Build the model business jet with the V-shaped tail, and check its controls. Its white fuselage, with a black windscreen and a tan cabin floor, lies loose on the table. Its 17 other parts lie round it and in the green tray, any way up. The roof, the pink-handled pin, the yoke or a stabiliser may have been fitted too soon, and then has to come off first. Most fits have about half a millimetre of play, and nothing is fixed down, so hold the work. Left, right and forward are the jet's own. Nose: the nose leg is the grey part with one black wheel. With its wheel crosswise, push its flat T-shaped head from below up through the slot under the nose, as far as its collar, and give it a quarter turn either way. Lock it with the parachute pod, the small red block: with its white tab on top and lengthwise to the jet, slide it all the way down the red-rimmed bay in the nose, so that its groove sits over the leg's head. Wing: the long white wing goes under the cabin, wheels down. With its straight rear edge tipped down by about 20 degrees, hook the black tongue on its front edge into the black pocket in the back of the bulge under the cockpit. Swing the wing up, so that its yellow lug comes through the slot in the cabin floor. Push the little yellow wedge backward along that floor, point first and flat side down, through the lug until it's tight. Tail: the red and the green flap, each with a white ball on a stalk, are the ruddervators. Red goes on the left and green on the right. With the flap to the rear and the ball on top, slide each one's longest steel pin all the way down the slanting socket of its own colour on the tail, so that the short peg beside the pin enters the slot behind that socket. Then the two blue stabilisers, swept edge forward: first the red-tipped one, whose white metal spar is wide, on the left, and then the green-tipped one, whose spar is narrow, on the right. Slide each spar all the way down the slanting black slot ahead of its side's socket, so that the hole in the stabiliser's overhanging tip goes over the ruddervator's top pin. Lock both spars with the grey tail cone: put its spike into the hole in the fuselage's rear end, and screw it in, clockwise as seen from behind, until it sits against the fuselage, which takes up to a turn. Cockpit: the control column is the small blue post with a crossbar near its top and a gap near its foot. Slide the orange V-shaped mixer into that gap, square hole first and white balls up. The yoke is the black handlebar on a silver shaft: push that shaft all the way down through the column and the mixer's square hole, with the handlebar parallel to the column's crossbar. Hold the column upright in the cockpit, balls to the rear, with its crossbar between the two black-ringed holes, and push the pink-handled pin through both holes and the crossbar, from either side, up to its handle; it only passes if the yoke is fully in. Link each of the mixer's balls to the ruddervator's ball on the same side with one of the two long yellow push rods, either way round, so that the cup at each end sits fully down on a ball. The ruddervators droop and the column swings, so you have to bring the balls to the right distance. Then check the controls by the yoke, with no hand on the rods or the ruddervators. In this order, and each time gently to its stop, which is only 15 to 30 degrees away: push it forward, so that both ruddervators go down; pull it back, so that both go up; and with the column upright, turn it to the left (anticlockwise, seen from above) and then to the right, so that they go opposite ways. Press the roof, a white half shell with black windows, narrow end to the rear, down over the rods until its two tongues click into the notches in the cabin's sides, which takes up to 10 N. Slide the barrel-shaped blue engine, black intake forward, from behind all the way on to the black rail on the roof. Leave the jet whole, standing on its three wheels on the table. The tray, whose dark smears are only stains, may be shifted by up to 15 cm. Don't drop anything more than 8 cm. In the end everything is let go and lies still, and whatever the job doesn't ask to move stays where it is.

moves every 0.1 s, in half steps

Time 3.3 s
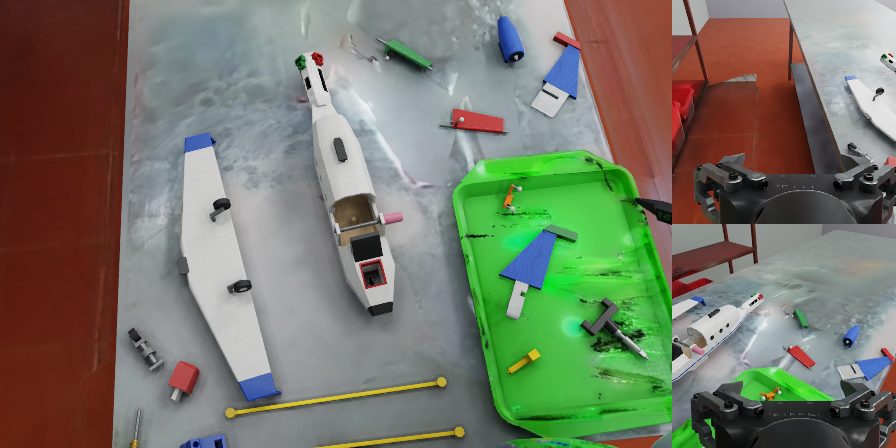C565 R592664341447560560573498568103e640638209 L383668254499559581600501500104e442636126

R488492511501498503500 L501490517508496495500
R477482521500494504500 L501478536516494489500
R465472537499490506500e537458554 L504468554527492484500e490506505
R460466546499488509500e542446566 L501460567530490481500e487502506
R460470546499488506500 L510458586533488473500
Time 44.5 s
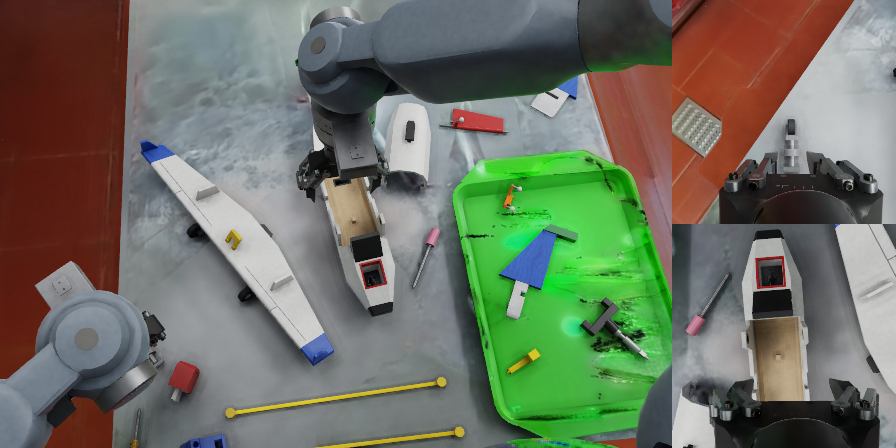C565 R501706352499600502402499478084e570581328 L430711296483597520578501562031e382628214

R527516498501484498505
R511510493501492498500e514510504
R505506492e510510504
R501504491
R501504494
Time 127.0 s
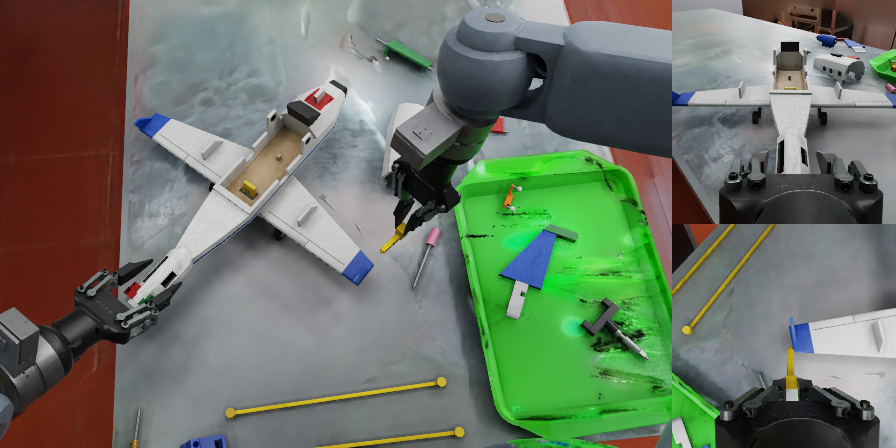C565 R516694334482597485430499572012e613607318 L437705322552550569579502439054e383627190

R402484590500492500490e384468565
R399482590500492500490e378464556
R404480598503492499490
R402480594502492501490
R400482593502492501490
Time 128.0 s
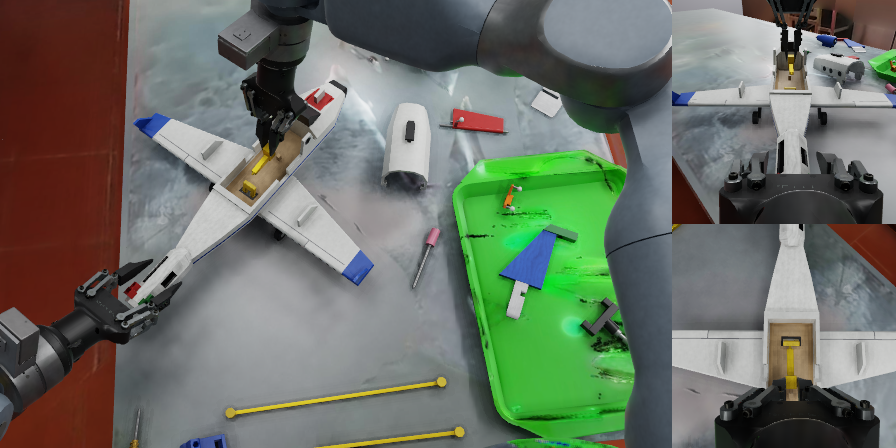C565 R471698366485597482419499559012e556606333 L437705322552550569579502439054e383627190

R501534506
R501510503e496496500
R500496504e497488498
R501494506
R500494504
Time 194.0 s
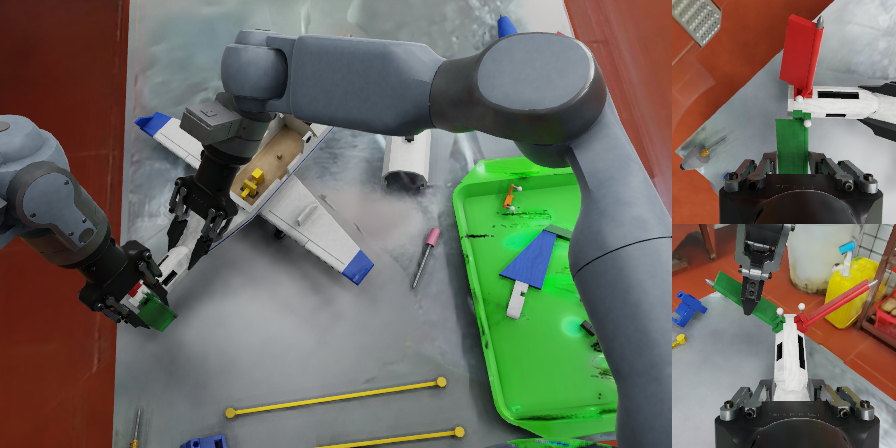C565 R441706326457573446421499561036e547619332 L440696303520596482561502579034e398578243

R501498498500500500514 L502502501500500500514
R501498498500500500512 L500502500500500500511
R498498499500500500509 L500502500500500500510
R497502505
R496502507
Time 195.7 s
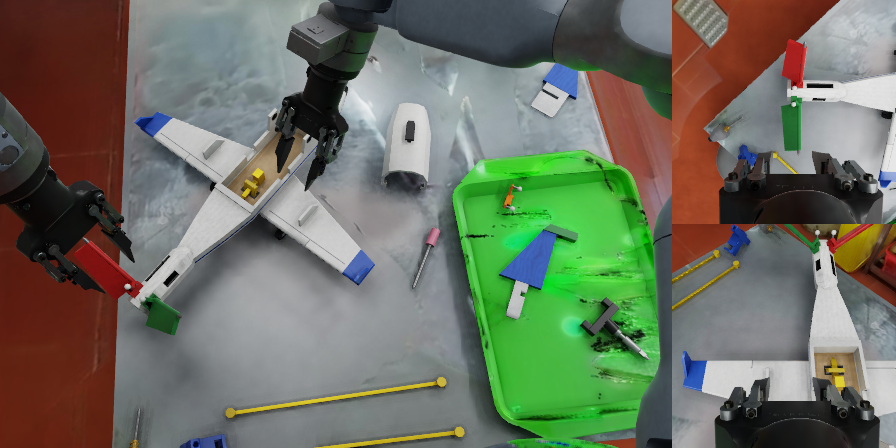C565 R484694354471588462420499560046e573601333 L437663305521596482561502579044e402565235

R612504562522500488500 L497496501
R614504563522502488500e554458484
R612504562522502488505e548460483
R615504564521500485505 Le513484501
R615504564521500485505 Le516480501
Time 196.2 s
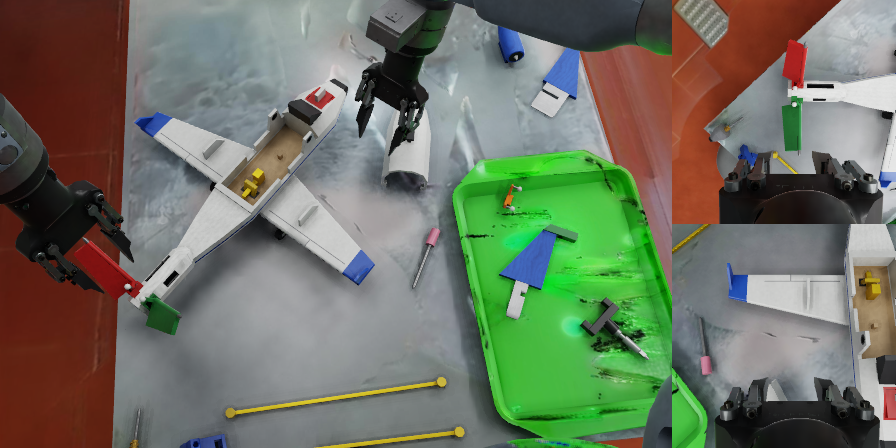C565 R514696369484596479419499559050e586593329 L437663305521596482561502579044e404562235

R615504564522500488500
R614504563522502488500
R615504562520502487500
R612504562520500487500
R615504564522500488500
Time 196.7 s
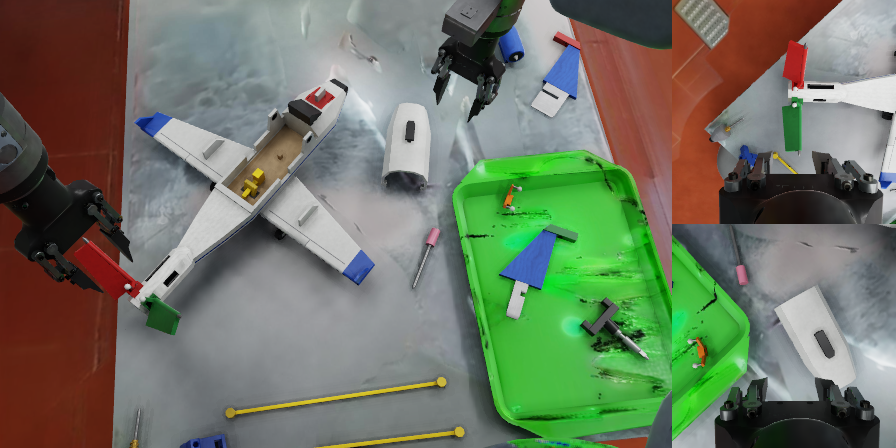C565 R544697385497600497419499559052e598590324 L437663305520596482561502579044e405561235

R614504563522500488500 Le511488502
R615504562520500487500 Le511488502
R614504563520500487505
R616502567522502488505
R617502566522502488505
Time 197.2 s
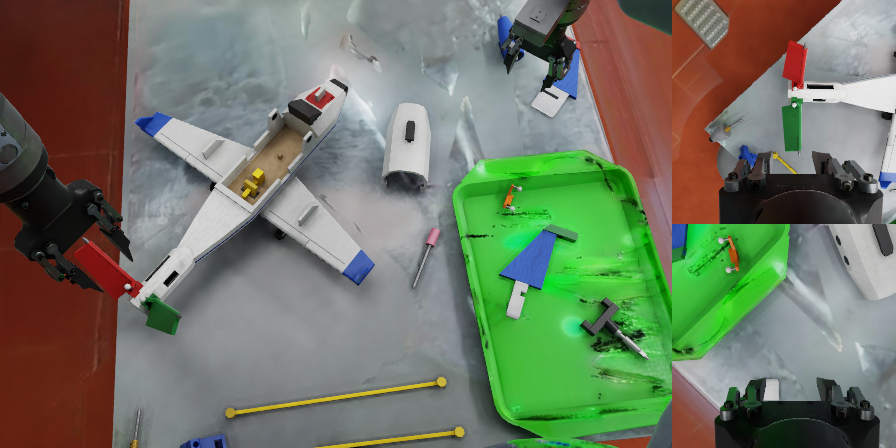C565 R574698400510598515418499558056e607590320 L437663305520596482561502579044e407560235

R618502564522502488500
R598530558517502492500
R576556552511502493500
R545556530505500496500
R518536516
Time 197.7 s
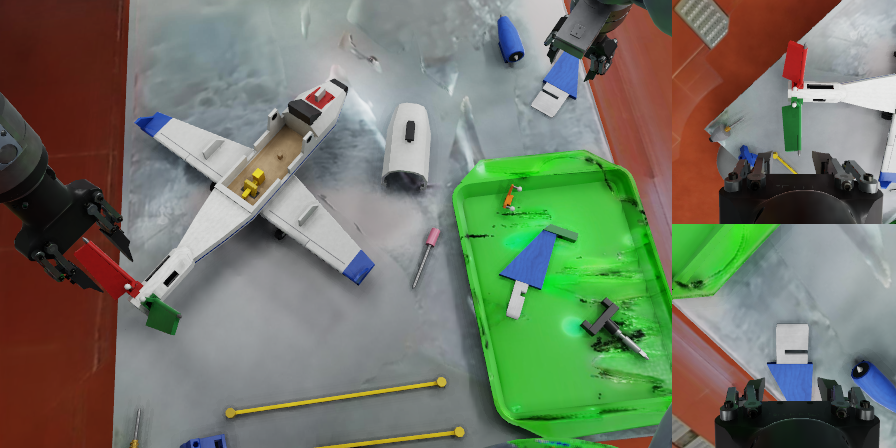C565 R593708410516596524419499558057e609595320 L437663305520596482561502579044e407560235

R503512511
R500504507
R500500507
R500500507
R499500506
R499498506
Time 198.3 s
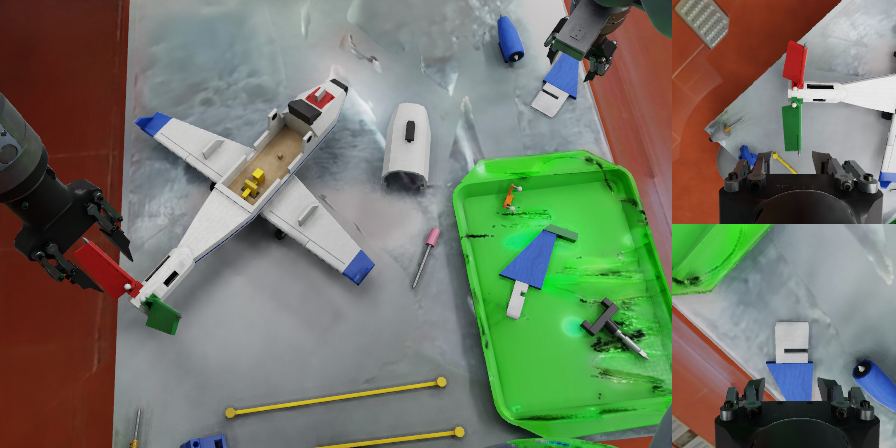C565 R593709411516596525419499558057e608596320 L437663305520596482561502579044e407560235

R500498504
R500500504
R500500504
R498500503
R498498503
R498498503
R498500503
R498500503
R493520500
R488542497
R492558497
R496558502
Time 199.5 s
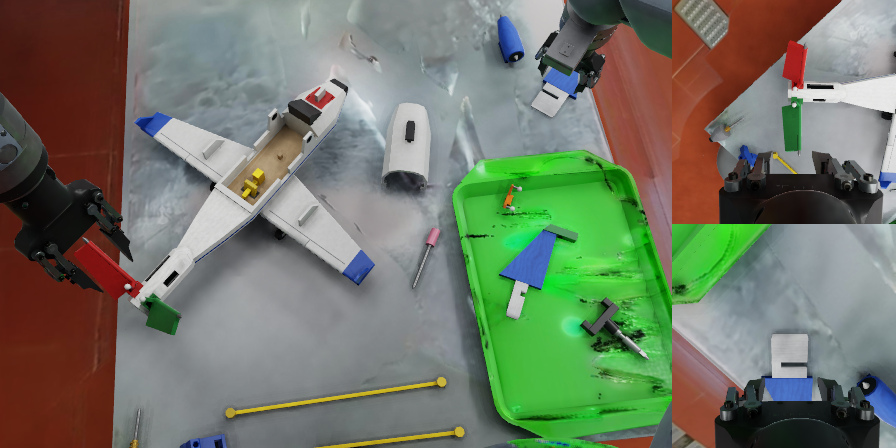C565 R591717410516596525418499558057e607599322 L437663305520596482561502579044e407560235

R502540508
R504526509
R502510508
R500504504
R499500506500500500460
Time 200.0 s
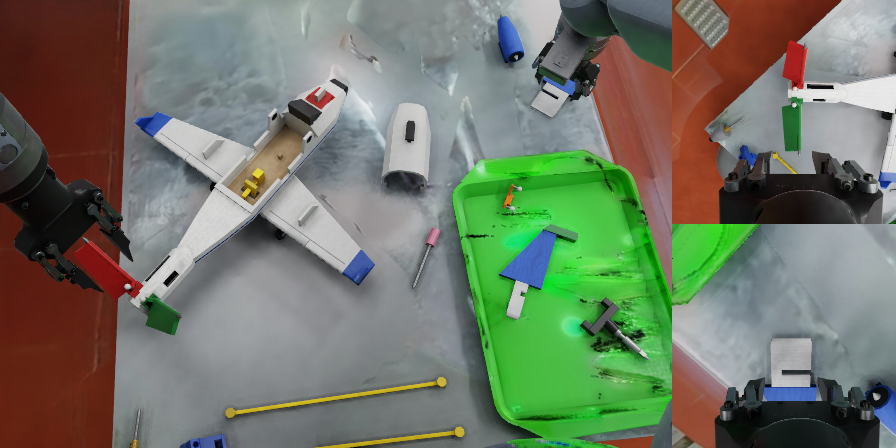C565 R592722411516596525419499558053e605602324 L437663305520596482561502579044e407560235

R499500506500500500460
R498500503502500501460
R499500502502500501460
R499500502502500501460
R499500502500500500460
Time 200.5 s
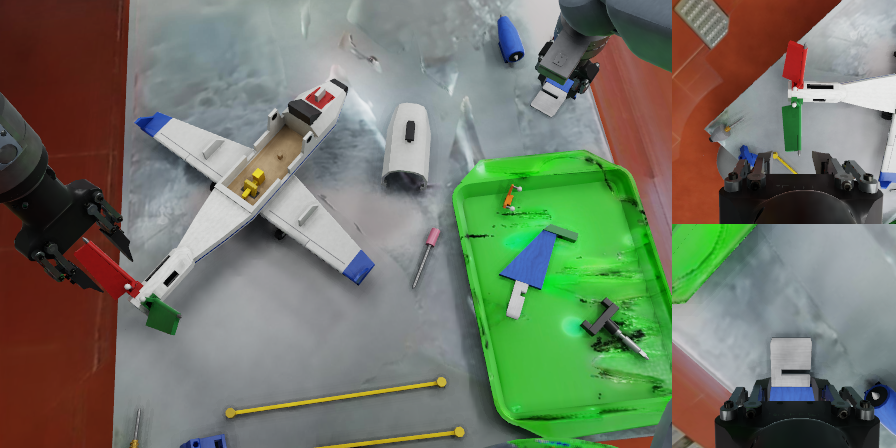C565 R592722411517596525419499558043e604602324 L437663305520596482561502579044e406560235

hold
hold
R498500503
R498500503
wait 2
R499476502 L515498514496486491500
R499454502 L530494528494472482500
R457434478517482506490 L541492544490458475500
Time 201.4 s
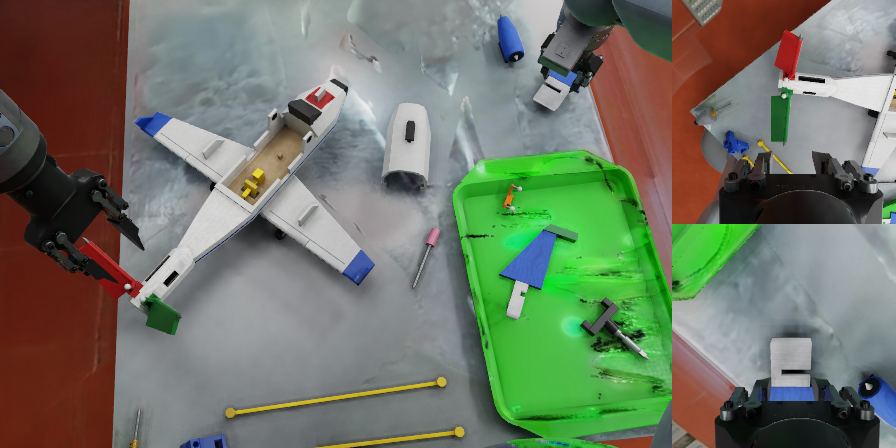C565 R591716412516595528417498556043e607599321 L442662310532593483549499587044e406562237

R417432448532464508490 L551488555488450469500
R381450415533454511490 L552488560487446468495
R369462412532450513490 L554488561488446467495
R375466413534452514490 L555488560488446467494
R379466414535454512490 L552490556487448468500
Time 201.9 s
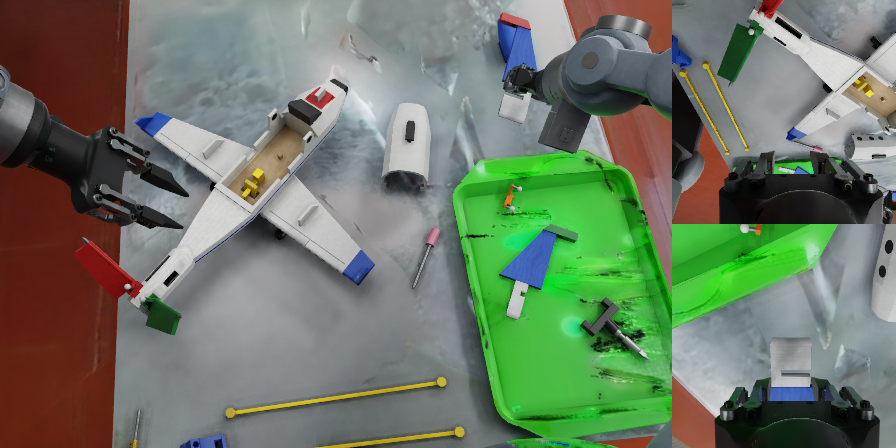C565 R567703396493580559404479517043e629595303 L456657326564577497502502600039e403569242

R378464412535452512490 L555490555488448467495
R378462415535452512490 L557490556488448467500
R385462417535454512490 L558490550486448465500
R385460417536454510490e527536467 L561490550486448465500
R387460416536456510490 L560492547485448467500
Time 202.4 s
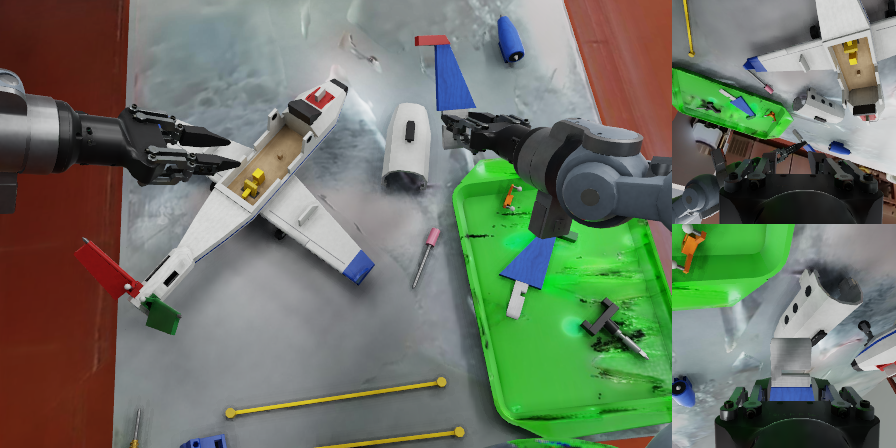C565 R539693378459555573409474467043e638603294 L469653343579555528456519588035e397575239

R389464417535456512490 L564492544485450467500
R391466418535454512490 L566490546486452465494e472544485
R393468417534454509490 L564492544486450465494e472550492
R411474431528462508490 L557494533488458469494
R429480444522470506490 L553494521491470476500
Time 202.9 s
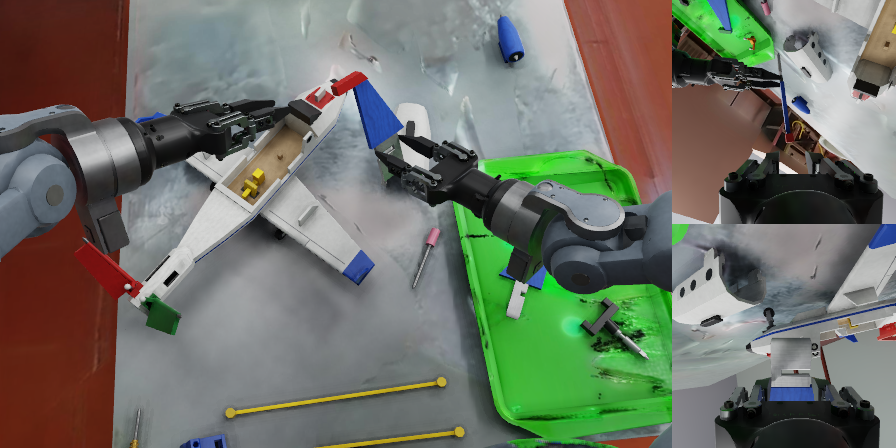C565 R513684361429528564431483430044e634603299 L482650357573537558431543558029e393584237

R454488464515480502490e491512515 L534498514493480484500
R472492480509488501490e502520501 L525500506496490491500
R492494495503496502490 L512500503
L508500498
L506500499
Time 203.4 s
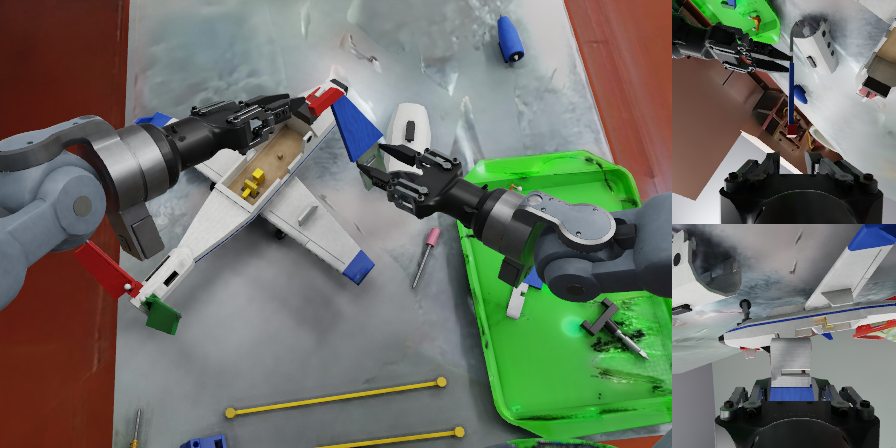C565 R508683357423524560437487424044e633605301 L485649359570534562430549552028e392585239

L506500499
L504500498
L504500498
L504500498
L504500498
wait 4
L515516507499498502500
L528532515
L542536519499498502500
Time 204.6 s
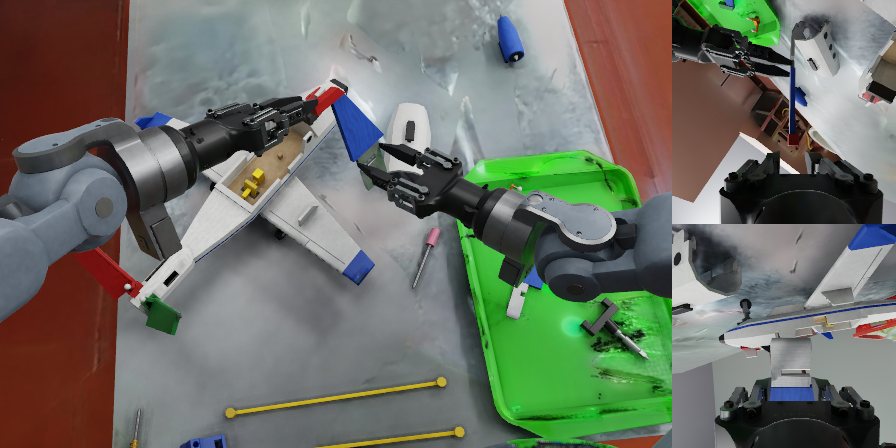C565 R508683357423524560437486424044e633605301 L489653361569535563429548551028e394586243

L538534526
L530520521
L517514518e505518522
L506504513e499514509
L502502504
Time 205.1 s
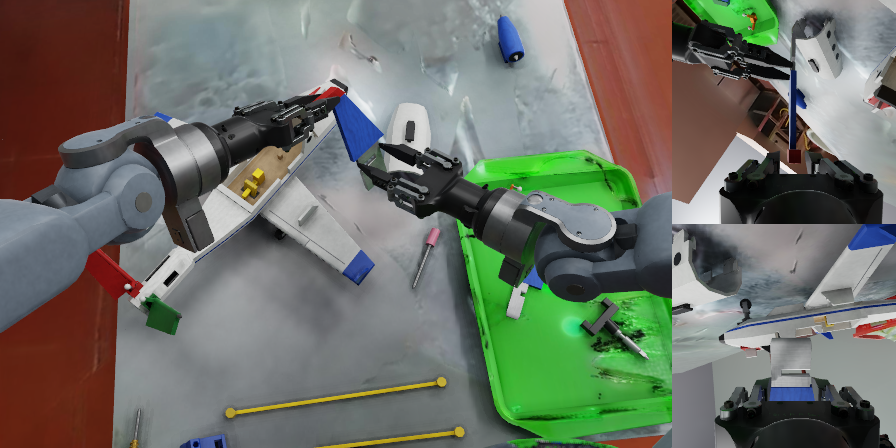C565 R508683357423524560437486424044e633605301 L495657365569535563429549550028e396589250

L499500502500500500472
L499500502500500500472
L497500501499500502483
L497500501499500502489
L499502502500500500489
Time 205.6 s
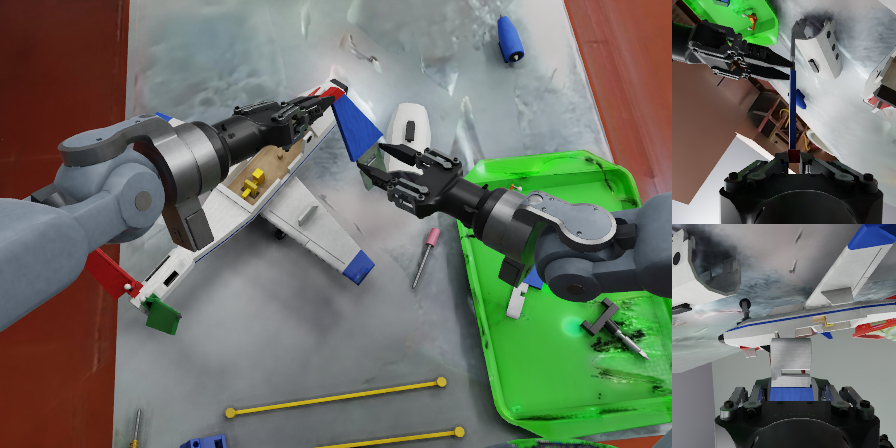C565 R508683357423524559437486424044e633605301 L495657365569536563428548550012e396589250

L499502502500500500489
hold
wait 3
R500500500500500500514
R500500500500500500514
R498500499500500500512
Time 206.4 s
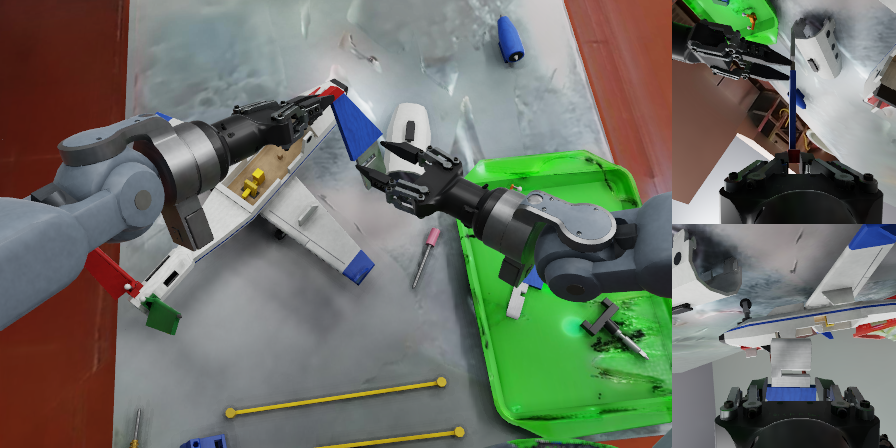C565 R508683357424524560436487424053e634605300 L495657365569536563428548550012e397589250

R498500499
hold
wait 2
R514496485
R530490474
R528484463489508498500
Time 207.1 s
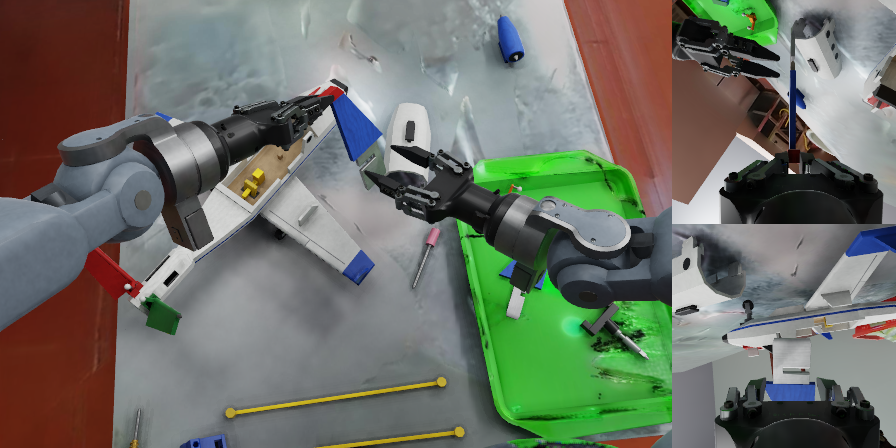C565 R512682354425526560435486425055e637606296 L495657365569536563428548550012e396589249

R514476459480514497500
R464468463464522497500 L483502494
R429470477451530496500 L464504490499500497490
R401464469453526492500 L421506479498498492490
R409470476453528492500 L389510474500496488490
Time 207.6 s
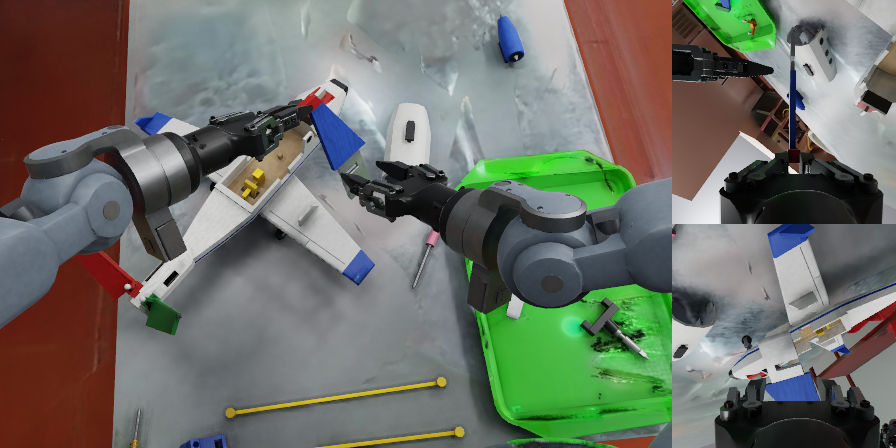C565 R502678347444554562417467455055e624596307 L484658361570533563430551550012e392592243

R409470479450530493500 L369516473500494488490e450548413
R412468490450532493500 L374516469497496489490e457552417
R409466495451532491500 L372510470498496487490
R411468499453534492500 L373508473500496488490
R415470501452536494500e389494539 L370516474499496490490
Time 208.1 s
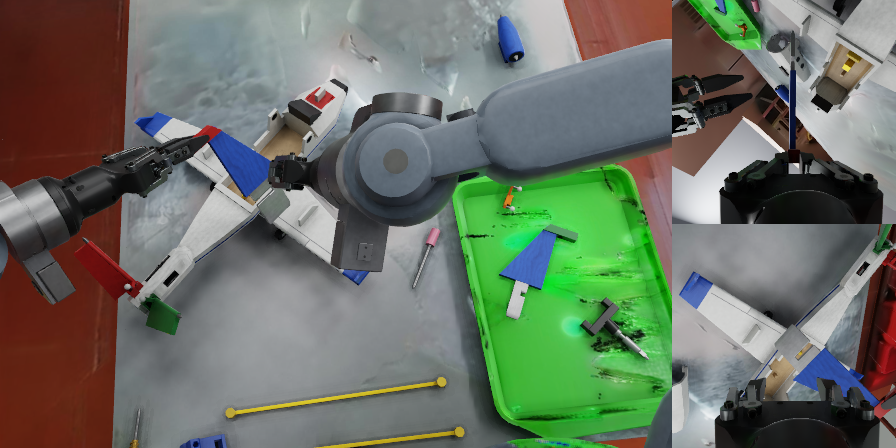C565 R482672341466584542407463499055e591585324 L453662353572527564435559549012e384601224

R417474501450536493500 L369516473497496489490e484542446
R404506499441542492500 L365514471498494487490e487544449
R393540497434548489500 L364512472500494488490
R396578501434548489500 L367514472499494490490
R401594504438546490500 L366514473499494490490
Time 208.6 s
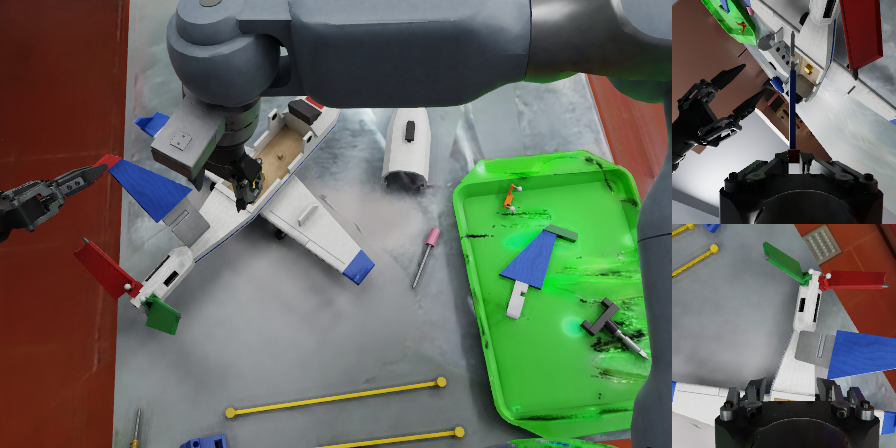C565 R457681336484599498413487548055e560594332 L422665344574520565441566547012e381608216

R435592507458532493500e405566502 L374518471499494490490e497534493
R460576511479520496500e441544496 L385520473498496492490e498538499
R485548512489510498500 L429522477499496494490
R491534504492506497500 L468526483
R495516504 L498514487
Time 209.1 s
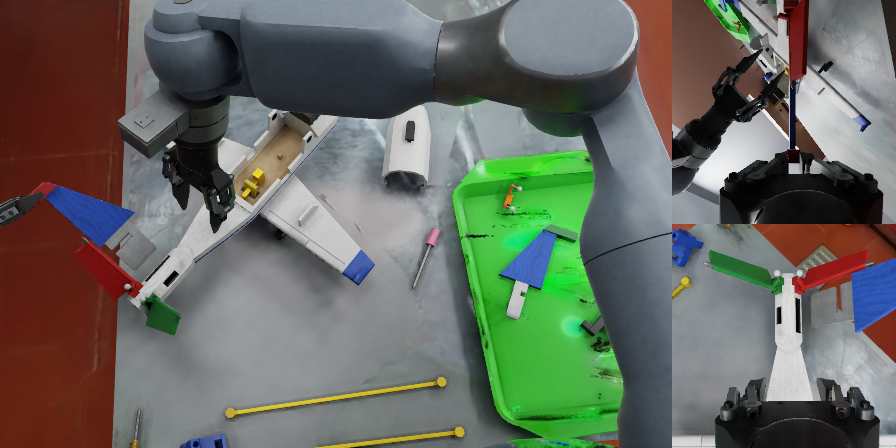C565 R449695337486597483420499560055e546606332 L404671338573517566443570544012e381614215

R499506502 L500504496
hold
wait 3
R493514489
R486528477
R482546468499498502500 L502500497
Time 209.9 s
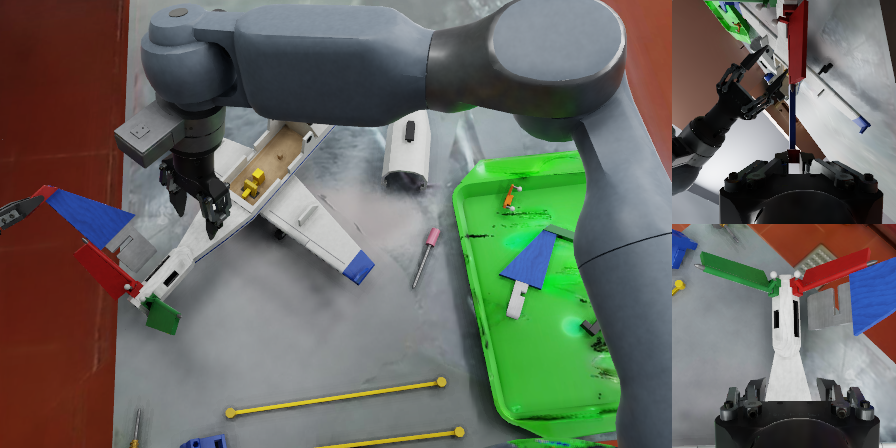C565 R447699335485597483421498561055e545608332 L404671338573517566444570545012e381615214

R483552466 L507502493501498498490
R490542478 L510504492
R492530486 L512506491
R495514497500498500495 L508502495
R500506500500498500495
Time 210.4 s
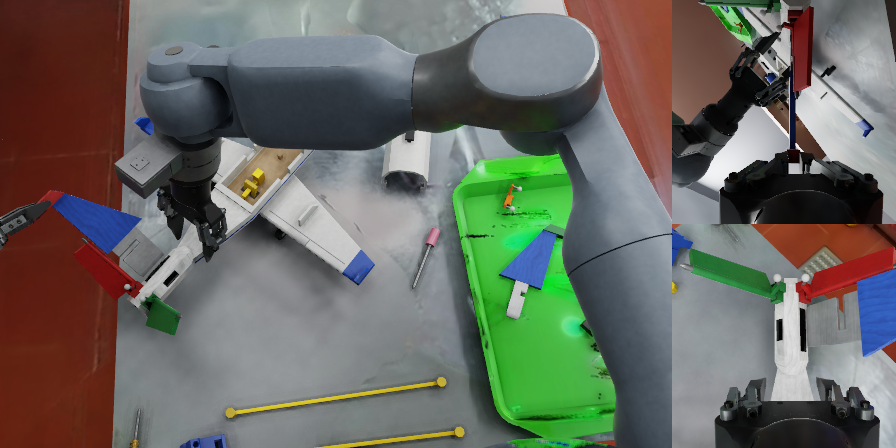C565 R445706331485597482420499560054e542612331 L406672336573516567444570545012e381615212

hold
hold
hold
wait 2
R500500500500500500476
R500500500500500500476
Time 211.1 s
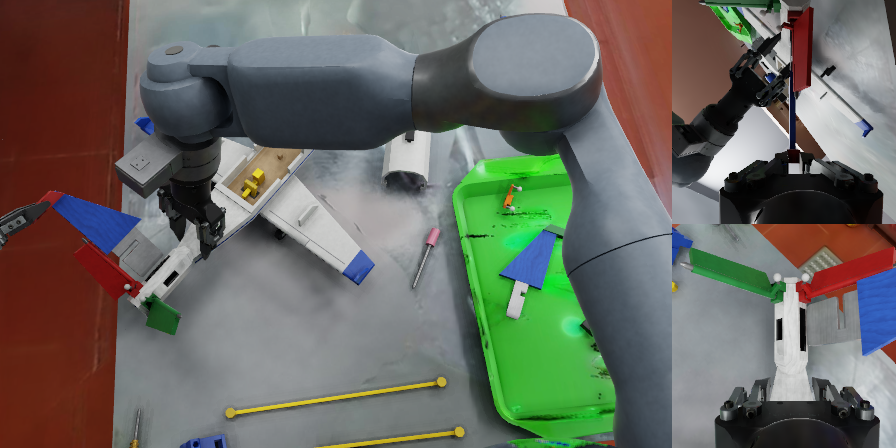C565 R445706331485597482420499560043e542612331 L406672336573516567444570544012e381615212

R500500500500500500483
R500500500500500500487
R500500500500500500487
R500500500500500500487
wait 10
L500500500502498501490
hold
hold
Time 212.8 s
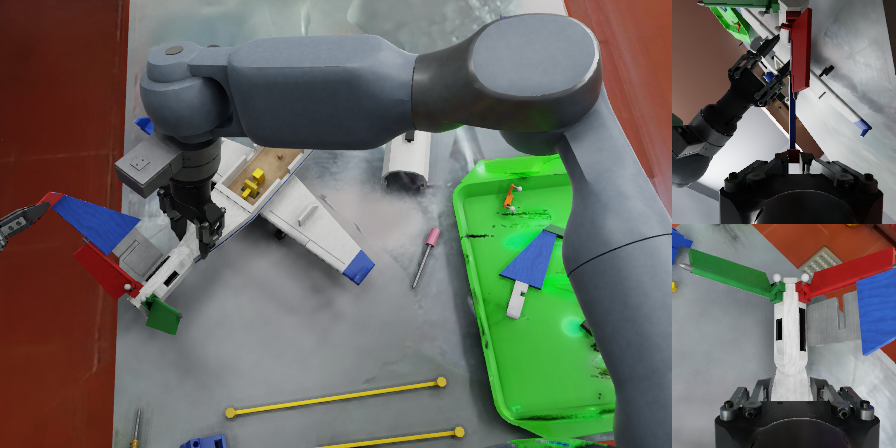C565 R445706331485597482420499560041e542612331 L406672336572516568443569544012e381615211

hold
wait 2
L504502498
L508506495502502501490
L509510494
L510516492
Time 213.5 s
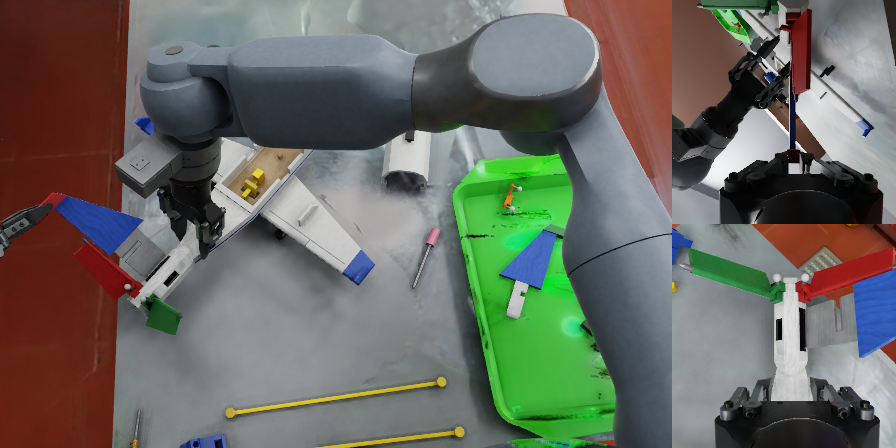C565 R445706331485597482420499560041e542612331 L407673336572515567443568545012e381615211

L511516490
L511516490
L506512494
L503508495
L502506497
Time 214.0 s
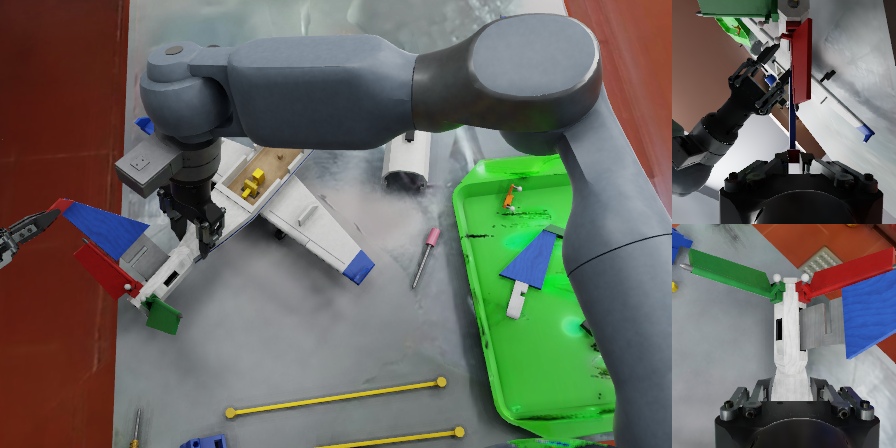C565 R445706331485597482420499560041e542612331 L409675334572515567443569545012e381615211

L502506497
L502504497
L502504497
L501504498
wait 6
L504504500497502501490
L508506503
L504510498498500496490
L497510493500496493490
L496512488501494494490
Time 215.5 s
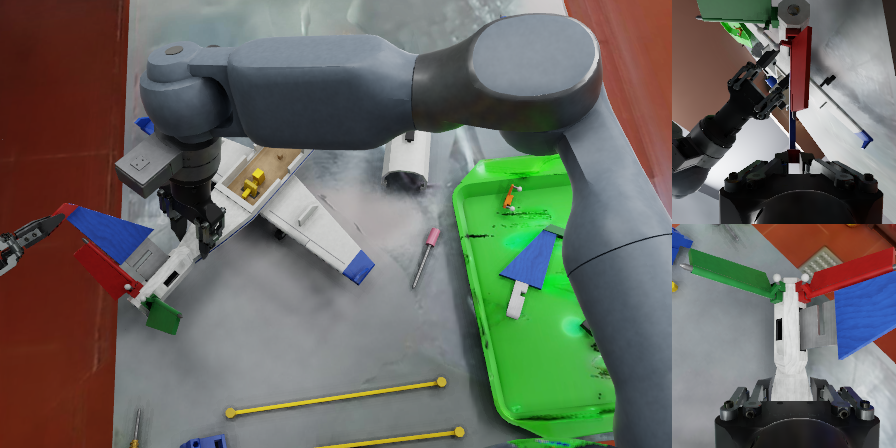C565 R445706331485597482420499560041e542612331 L409677334572514568444571544012e381616211

L497508486503494495490
L504506490
L510506495501502503490
L520502505496508510490
L526502511493512512490
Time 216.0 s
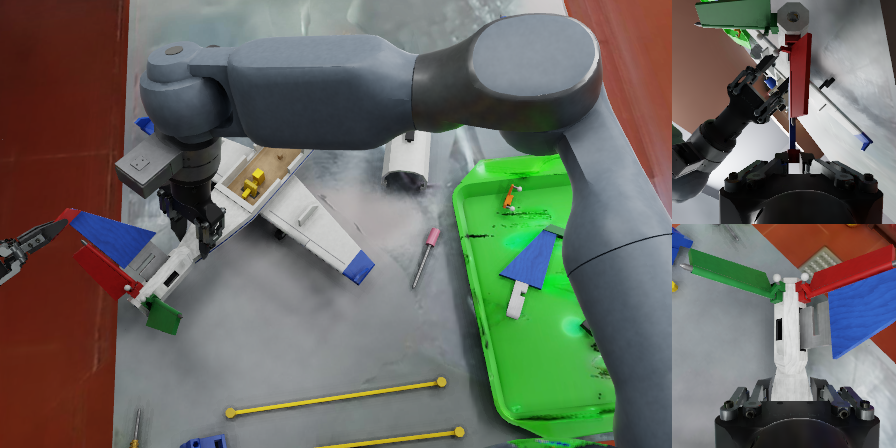C565 R445706331485597482420499560041e542612331 L411678333573517567443570544012e381616210

L519500507497508508490
L507496500
L504500490506496499490
L501504487505494496490
L502510489501496494490
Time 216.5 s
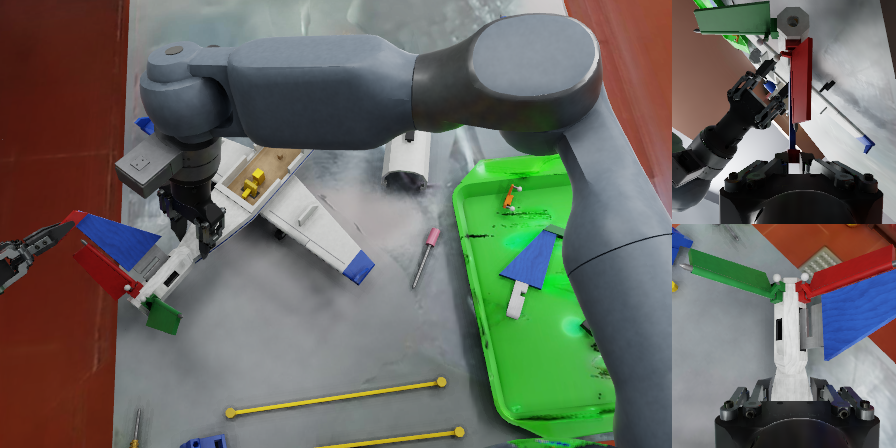C565 R445706331485597482420499560041e542612331 L412679332572516567443568545012e381616209

L503512495
L507510504495504497490
L508508510491506499490
L507506507494504501490e501506510
L510508504e501508503
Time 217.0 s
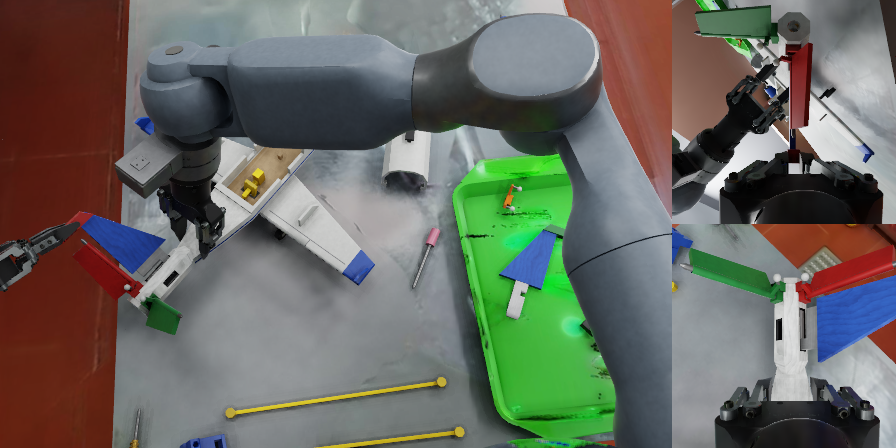C565 R445706331485597482420498560041e542612331 L413681333574518565444571544012e381617211

L506508494501498498490
L506508487504496498490
L506506487
L506504490502498501490
L506502494
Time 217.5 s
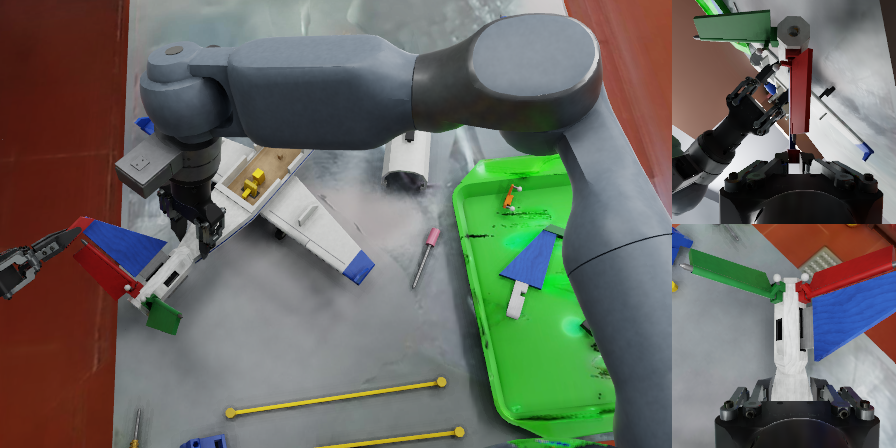C565 R445706331485597482420499560041e542612331 L413681331572516567443570544012e381618209

L504500498
L501500498
hold
L506502506496504502490
L511506512492508502490
L507508507496506500490
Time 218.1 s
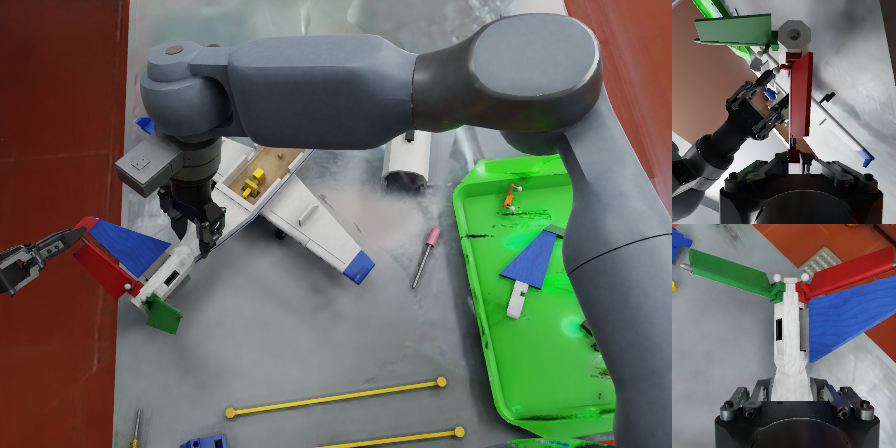C565 R445706331485597482420498560041e542612331 L414682332574518565444570544012e381618210

L501508498500498496490
L499510490501496494490
L500512486501494494490
L506510490500498500490
L511510493
